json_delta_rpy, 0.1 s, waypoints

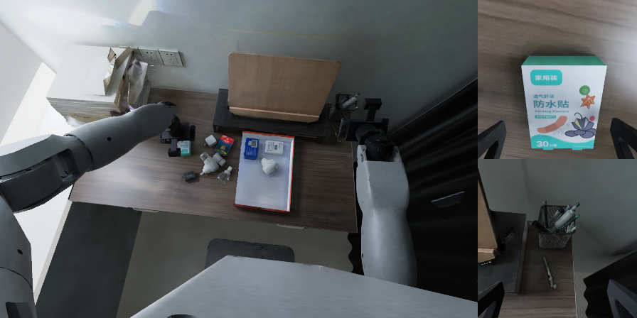R 595 -297 234, 79 -10 -61, -1 -99 15, 89. L 543 349 52, 0 -1 -100, -15 99 -1, 88. Base. Head 5 69. Camera 155 64 945, 35 4 -94, 10 -99 -1

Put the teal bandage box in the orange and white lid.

{"right": {"position": {"x": 0.3, "y": 0.2, "z": 0.0}}, "left": {"position": {"x": 1.8, "y": 3.3, "z": -1.5}, "rotation": {"roll": 0.2, "pitch": 0.2, "yaw": -0.1}, "grip": 0.99}, "head": {"pan": 0.0, "tilt": 0.1}}
